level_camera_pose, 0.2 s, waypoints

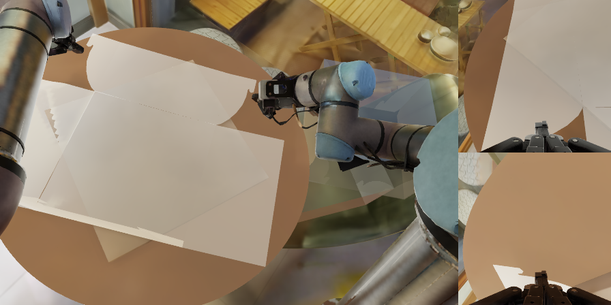R 200 687 519, -43 81 39, -35 25 -90, 0. L -261 644 575, 51 85 17, -15 28 -95, 0. Camera 751, 16 88 45, 98 -18 0
R550672380457581539465525410000 L435661394551585517485528405000

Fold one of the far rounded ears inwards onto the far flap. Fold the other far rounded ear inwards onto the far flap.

L431670400556581519495526404000
